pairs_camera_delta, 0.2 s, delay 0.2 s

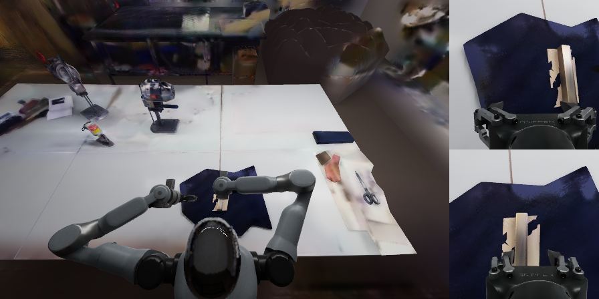R -3 262 1147, 3 29 96, 100 8 -6, 61. L -203 306 1109, 33 31 89, 94 -12 -31, 101. Camera 1207, 0 -63 -77

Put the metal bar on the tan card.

R: position x=+3 y=+0 z=+1 rotation rx=-0.2 ry=+0.4 rz=+0.2 grip=+1 | L: grip=+1
